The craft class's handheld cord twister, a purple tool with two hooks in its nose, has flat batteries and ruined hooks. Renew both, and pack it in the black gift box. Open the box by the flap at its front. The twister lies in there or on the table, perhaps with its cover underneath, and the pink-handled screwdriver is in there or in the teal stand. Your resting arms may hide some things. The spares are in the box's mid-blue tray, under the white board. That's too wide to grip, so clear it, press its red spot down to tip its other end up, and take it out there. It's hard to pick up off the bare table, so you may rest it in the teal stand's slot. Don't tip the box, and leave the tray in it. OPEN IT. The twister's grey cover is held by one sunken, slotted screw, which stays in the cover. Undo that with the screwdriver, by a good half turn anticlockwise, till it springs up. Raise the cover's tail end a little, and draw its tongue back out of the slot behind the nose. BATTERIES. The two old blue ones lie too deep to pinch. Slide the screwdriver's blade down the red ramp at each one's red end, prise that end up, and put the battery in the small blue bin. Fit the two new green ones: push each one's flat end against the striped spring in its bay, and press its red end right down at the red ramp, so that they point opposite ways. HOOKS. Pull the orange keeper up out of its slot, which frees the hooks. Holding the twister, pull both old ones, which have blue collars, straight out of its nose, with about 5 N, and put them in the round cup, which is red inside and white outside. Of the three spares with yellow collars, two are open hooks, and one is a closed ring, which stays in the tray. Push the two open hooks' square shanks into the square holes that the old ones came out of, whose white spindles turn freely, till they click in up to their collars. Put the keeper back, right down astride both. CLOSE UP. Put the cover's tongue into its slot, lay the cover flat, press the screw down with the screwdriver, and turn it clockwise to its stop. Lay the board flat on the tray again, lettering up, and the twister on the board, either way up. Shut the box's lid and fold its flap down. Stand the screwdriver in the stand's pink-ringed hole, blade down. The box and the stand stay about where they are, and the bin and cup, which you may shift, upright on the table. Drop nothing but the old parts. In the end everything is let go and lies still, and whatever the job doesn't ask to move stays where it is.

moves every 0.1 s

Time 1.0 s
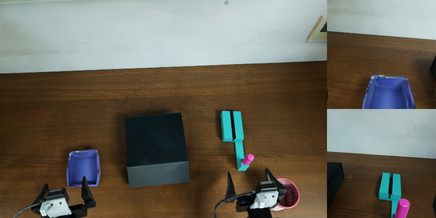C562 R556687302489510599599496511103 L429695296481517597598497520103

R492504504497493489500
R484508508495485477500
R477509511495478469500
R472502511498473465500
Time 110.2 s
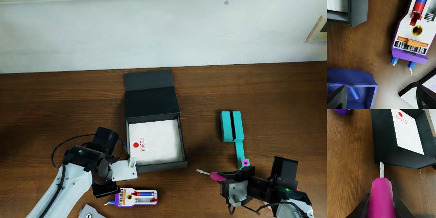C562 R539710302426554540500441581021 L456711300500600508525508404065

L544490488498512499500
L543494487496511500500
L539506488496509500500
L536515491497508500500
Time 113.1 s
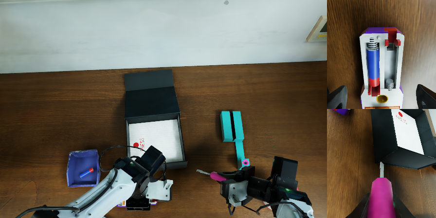C562 R539710302426554540500441581021 L479725291498600500501500400065

hold
L500506500
L501513500
L500516499
L499516498
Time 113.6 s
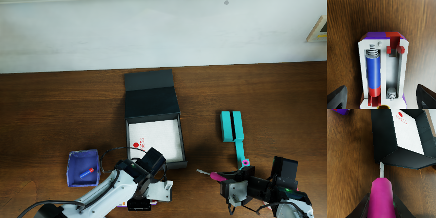C562 R539710302426554540500441581021 L480729291499600500500500400065

L499512498
L500507499
L500506499
L500507500
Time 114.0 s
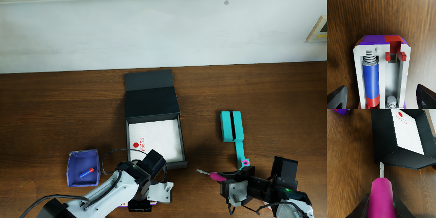C562 R539710302426554540500441581021 L480732291499600500500500400065

L499509500500501501500
L499510499
L499508499
L499504499
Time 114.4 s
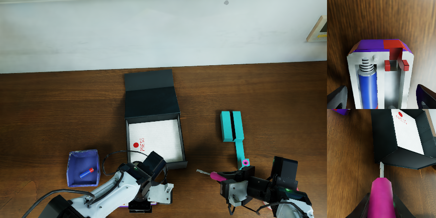C562 R539710302426554540500441581021 L480735291499600500500500400065

hold
hold
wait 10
L499500501500500501468
L500500501500500500468
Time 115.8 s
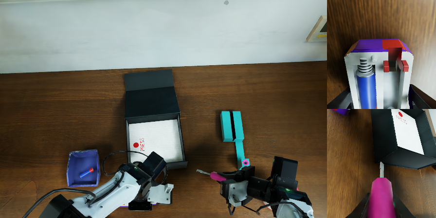C562 R539710302426554540500441581021 L480735291498600500500500400047

L500500501500500500484
L500500501500500500490
L500499501500500500490
L500500501500500500490
L500481501500494500490
L499462501500488500490
